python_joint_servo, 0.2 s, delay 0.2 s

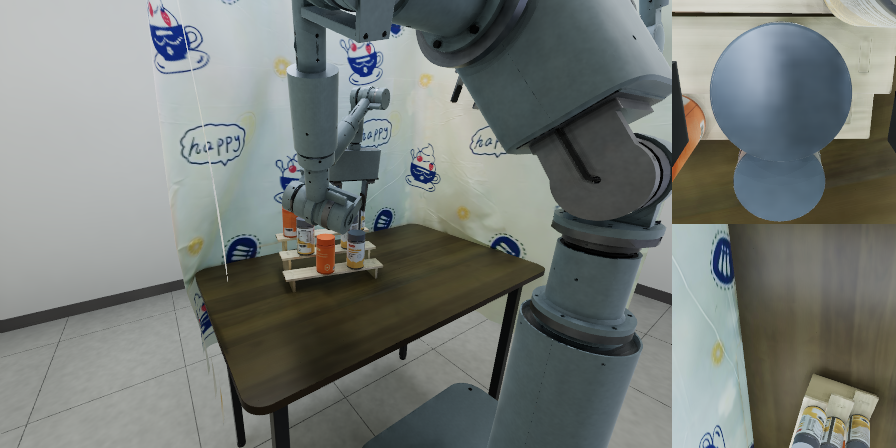R joints 115 107 -102 -116 -147 45 63, 378 -385 530, 30 4 -95, -95 4 -30, 88. L joints -149 -104 150 -105 -11 124 -54, 408 66 211, 11 -3 -99, -23 -97 0, 68. Camera -303 570 430, 81 -51 -30, -54 -84 0
right.servo_j([2.015, 1.872, -1.781, -2.032, -2.560, 0.782, 1.108])
right.gripper.move(0.088)
left.servo_j([-2.595, -1.809, 2.612, -1.838, -0.200, 2.163, -0.941])
left.gripper.move(0.068)

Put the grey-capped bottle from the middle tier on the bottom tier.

right.gripper.move(0.087)
left.servo_j([-2.570, -1.779, 2.623, -1.819, -0.185, 2.106, -0.927])
